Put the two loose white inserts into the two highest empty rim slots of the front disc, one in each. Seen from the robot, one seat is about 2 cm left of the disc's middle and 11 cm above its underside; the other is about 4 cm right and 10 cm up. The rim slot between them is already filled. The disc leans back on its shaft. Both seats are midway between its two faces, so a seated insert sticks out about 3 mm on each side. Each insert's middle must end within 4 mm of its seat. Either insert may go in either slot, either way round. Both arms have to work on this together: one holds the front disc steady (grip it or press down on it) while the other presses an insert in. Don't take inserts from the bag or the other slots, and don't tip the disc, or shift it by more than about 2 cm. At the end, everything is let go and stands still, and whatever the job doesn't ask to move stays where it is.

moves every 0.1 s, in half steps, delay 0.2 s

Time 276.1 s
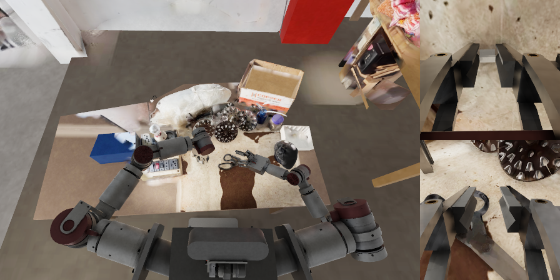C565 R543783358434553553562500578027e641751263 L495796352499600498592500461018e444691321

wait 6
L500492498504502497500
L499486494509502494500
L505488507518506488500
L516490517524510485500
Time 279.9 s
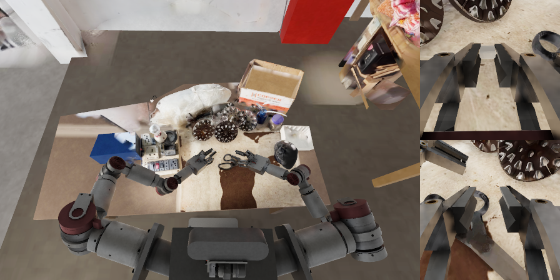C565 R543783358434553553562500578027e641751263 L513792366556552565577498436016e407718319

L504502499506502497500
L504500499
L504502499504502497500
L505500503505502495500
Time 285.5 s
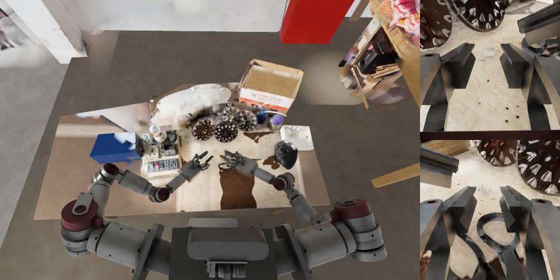C565 R526787360430541558566507575027e631753260 L507786359560539570576500435029e398724314

R486502503 L495496497
R489502504 L495496497
R489502504502500502500 L495496497
R491502504 L495496497
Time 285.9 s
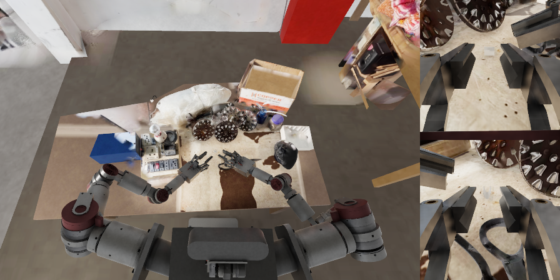C565 R524788361430540559566508574027e630754261 L506785358560538570576499435029e397724313

R493504504500502502500 L495496497
R493502504 L498498498
R492502502
R494502503
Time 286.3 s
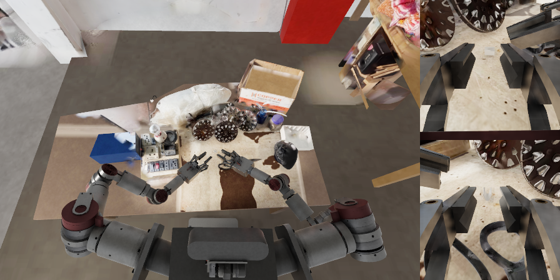C565 R522788362430539560567507574027e629754262 L506785357560538570576499435029e397724313

R496502503
R496502503
R496502503
R496502503
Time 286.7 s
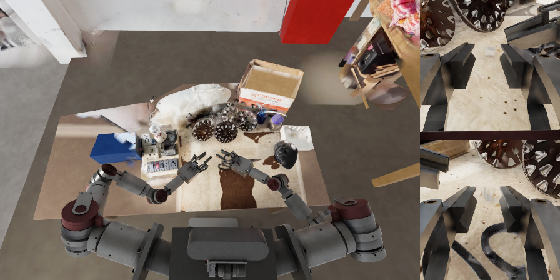C565 R521789362430539560567507574027e628754262 L506785357560538570576499435029e396724313

R494500503
R494500503
R496502503
R496502503
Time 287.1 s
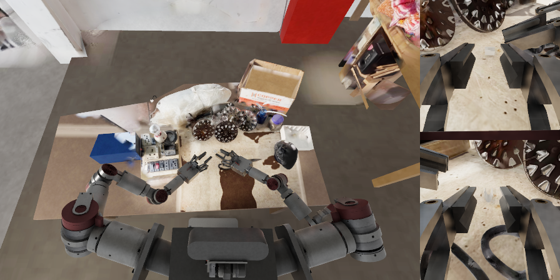C565 R520789363430539560567507574027e627754263 L506785357560538570576499435029e396724313

R496502503
R496502503
R496502503
R496500503
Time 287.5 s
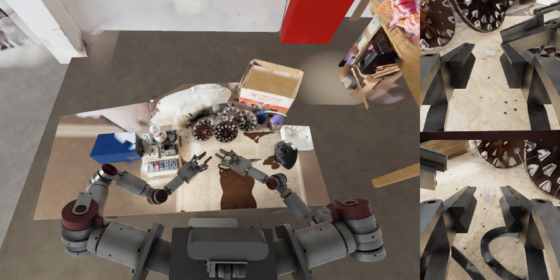C565 R520790363430539560567507574027e627754264 L506785357560538570576499435029e396724313

hold
hold
hold
hold
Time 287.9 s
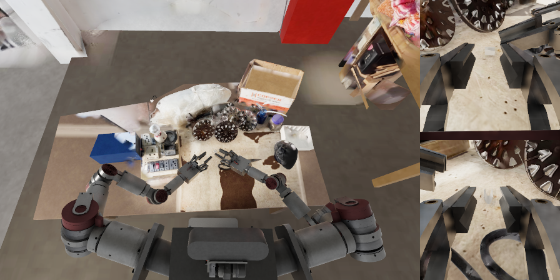C565 R519790364430539560567507574027e627754265 L506785357560538570576499435029e396724313

R496502503
R495506505
R493506505
R495504505500500502500
R494502503
R496504503
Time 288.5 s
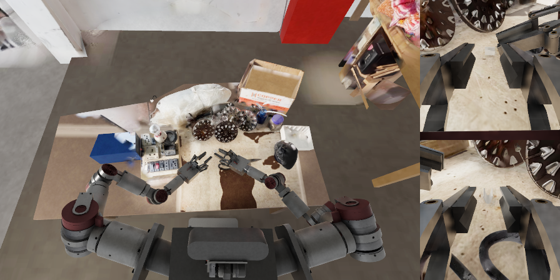C565 R518791364429538560567508574027e626753266 L506785357560538570576499435029e396724313

R496502503
R496502503
R496502503
R496502503
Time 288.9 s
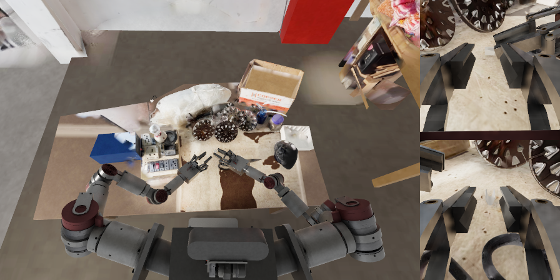C565 R517792365429538560567508574027e626753267 L506785357560538570576499435029e396724313

R496502503
R496502503
R496502503
R496502503
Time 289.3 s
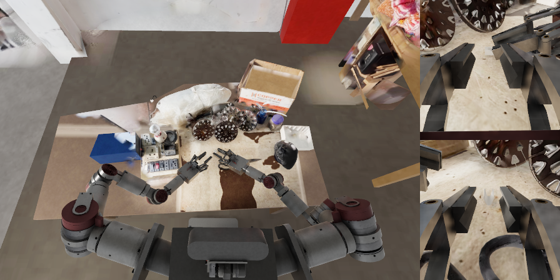C565 R517792366429538560567508574027e626753268 L506785357560538570576499435029e396724313

R496502503
R496502503
R496502503
R496502503
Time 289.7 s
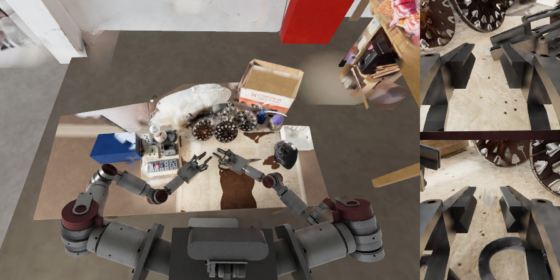C565 R516793366429538560567508574027e625753269 L506785357560538570576499435029e396724313

R498502502500500502495
R500500500500500502495
R500500500498500500491
R500500500500500500491
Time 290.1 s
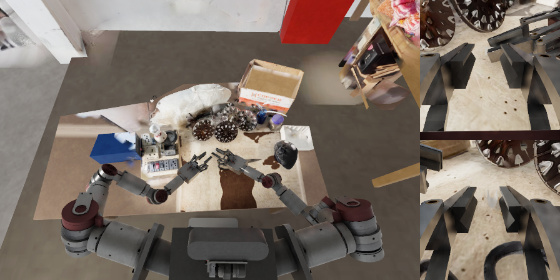C565 R515793366429537559566508574025e625753270 L506785357560538570576499435029e396724313

R500500500500500500491
R500500500500500500493
hold
hold
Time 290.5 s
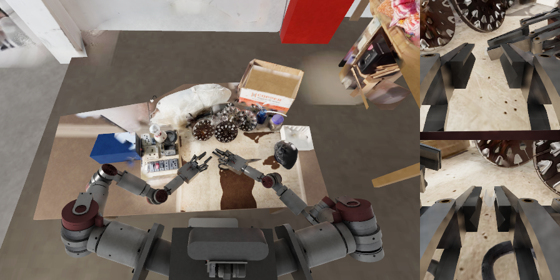C565 R515793366429537560567508574013e625753270 L506785357560538570576499435029e396724313

hold
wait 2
R500500500500500500495
R500500500500500500495
R500500500500500500495
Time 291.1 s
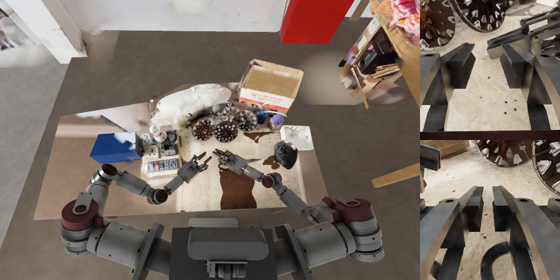C565 R515793366429538560567508574007e625753270 L506785357560538570576499435029e396724313

hold
hold
hold
R500500500500500500506
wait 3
R504488497
R505478495
R505478493
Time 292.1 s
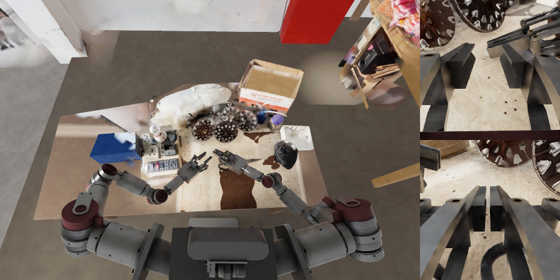C565 R516793367429537560567508574004e625753269 L506785357560538570576499435029e396724313

R505476493
R507474493
R505482495
R502494498
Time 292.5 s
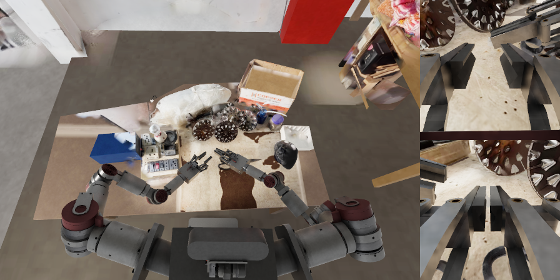C565 R517787366429537560567508574004e625753267 L506785357560538570576499435029e396724313

hold
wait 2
R507492507494506501500 L503498504503498504500
R513484514490512502500 L507498507505498505500
R511482512490514502500 L509496504505500505500
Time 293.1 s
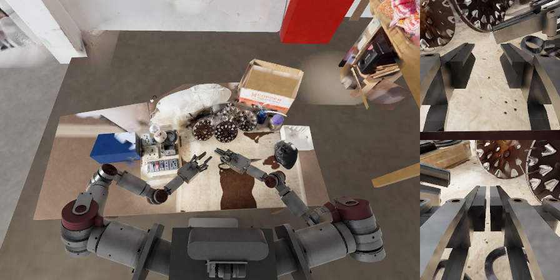C565 R518785366430538560568510573004e623753264 L505785358559539571576501435029e397724313

R510484510490514502500 L509496506507500505500
R513482512490514502500 L510496508507500505500
R513480514488514502500 L512496508507500507500
R511482514488512502500 L510496508507500507500
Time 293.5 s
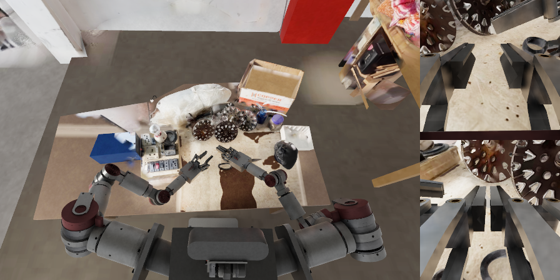C565 R520782368435541564574515565005e616753260 L507784358558538572576506435029e400725314

R511480514490512502500 L512496508507500505500
R513480516490514502500 L512496508509500506500
R513478516488516502500 L512496508509500506500
R511480516490514502500 L512496508507500507500
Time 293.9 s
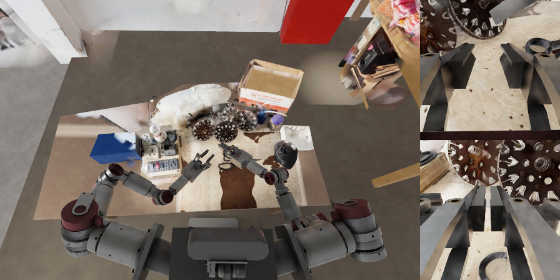C565 R524778372442547566581522555005e607752259 L509783360556536575576514436029e404725314

R509478515490512502500e486496523 L512496510507502507500
R513478516488514502500e494496530 L512496510509502506500
R516478519492514500500 L510494510509500506500
R514478518492514500500 L512494508507500507500
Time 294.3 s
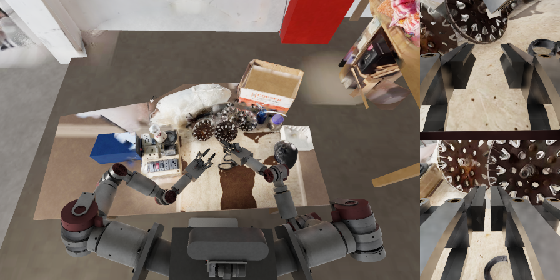C565 R526775374447551568585529545005e602750260 L511783362555534576575521437029e408725314

R511478516490512502500e488492533 L512496508507500507500
R511478516488514502500e498494541 L512496508509500506500
R518478521490514500506 L512496508509500506500
R516476519492512500500 L512496510507500507500
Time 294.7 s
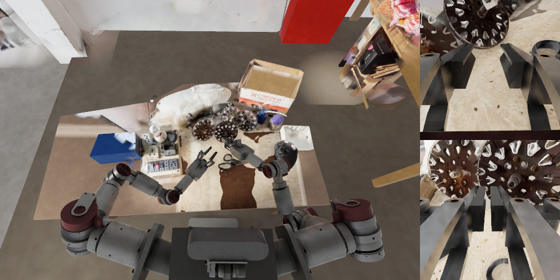C565 R529771377453556568588533533006e598749265 L513782364553533578573528438029e412725314

R514476518490514502500 L512496510507500507500
R511478516490514502500e499488549 L512494510509500506500
R511476516490514502500e509488555 L512494508509500506500
R519478523491512498500 L512496508507502507500
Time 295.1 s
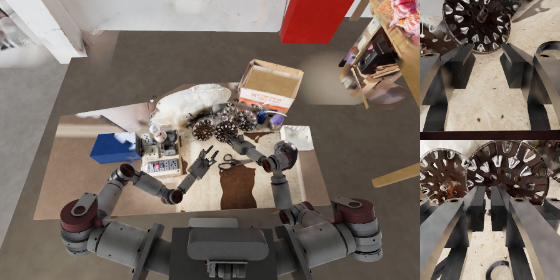C565 R532768381460561568591536521006e594746272 L515781366552530580572536440029e416725314

R514476522491512498500 L512496508507502507500
R512476520491512496500 L512496508509500506500
R508474519489512496500e496470562 L512496508509500506500
R510474520489512496500e501466569 L512496508507500507500
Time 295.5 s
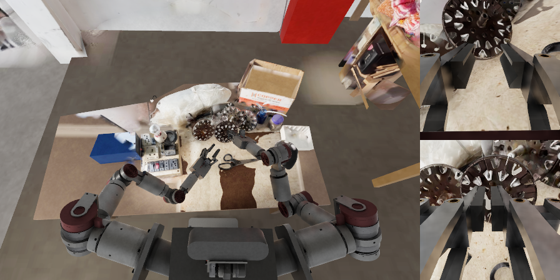C565 R535764384467567567593536510006e593742282 L517781368550528582569543442029e419725313

R512480520497506494500 L507496505505500505500
R499484516497500484500 L512496510509500506500
R496486519492498471500 L518494517514500511500
R491480516497498482500e490456551 L514494509510500508500
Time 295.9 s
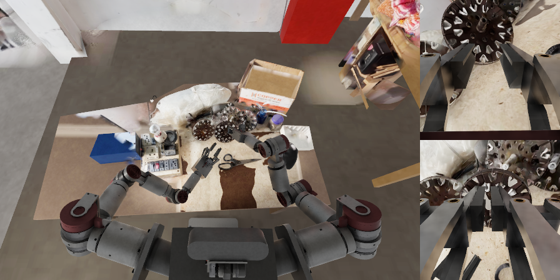C565 R537760387474572564595532501006e591736292 L519780370549526583567549445029e423725313

R485486509503492483500e501474536 L516494509509500506500
R489500508503486475500 L517494515512500510500
R487496507502488481500 L516494509510502508500
R486498503504490487500 L514494509507502507500
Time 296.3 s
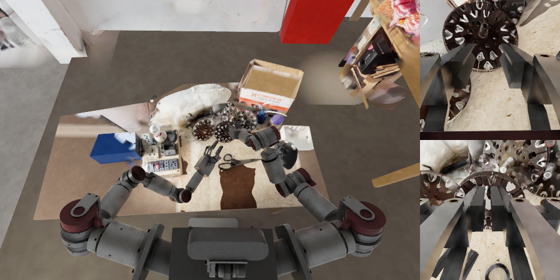C565 R535760390484577562598517505006e588729300 L522779373547522585564559450029e428725311

R488502500503490485500 L513496514507500507500
R488504500503490485500 L515496513507500507500
R488500502504490487500 L514496511507500507500
R494500501503494493500 L507496507
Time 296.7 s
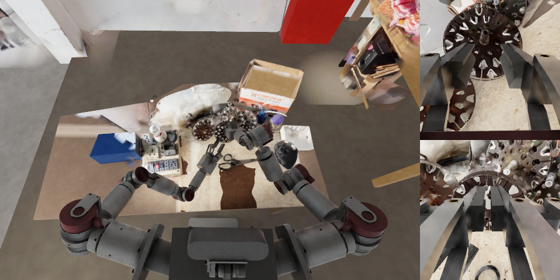C565 R533760390489578562599504513006e586725302 L525778376546519587560566454029e432724310

R494500501501496494500 L507496505502500502500
R492502502500494492500 L508498509504500501500
R491500504503492493500 L508498511
R493502504503494493500 L508498509502502502500
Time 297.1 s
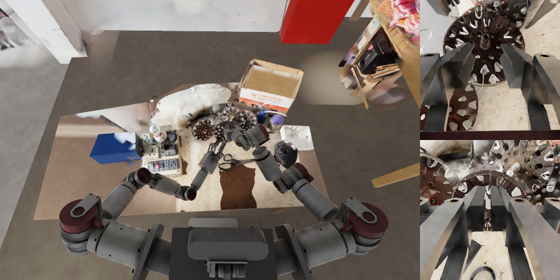C565 R531761390490578562598498517006e585724302 L526777378546518587558568456029e434724309

R494504501501496494500 L508498509503500504500
R492502502501496494500 L506498509
R494500501501496494500 L507498505
R494500501501496496500 L505498505502502502500
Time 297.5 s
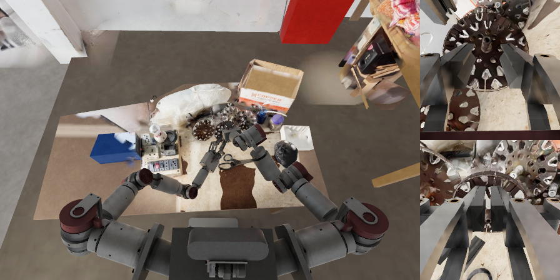C565 R530762390492577563597493521006e584723303 L527777379546516587557570457029e436724308

R496500503502496498500 L505498505
R497500505 L503498504
R499500506502498498500 L503500504
R499500506 L503500504
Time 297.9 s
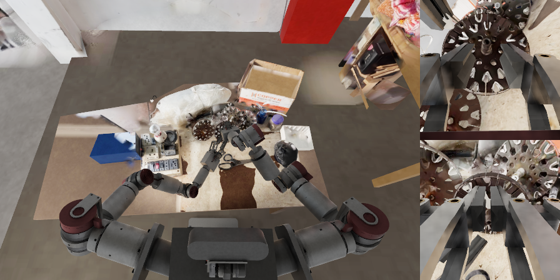C565 R529762391492577563597490524006e583722303 L528777381546516587556571457029e437724308

R497502505 L503498504
R497502505
R499500504500498498500 L501500504e497508494
R499500504 L501500504e497508494
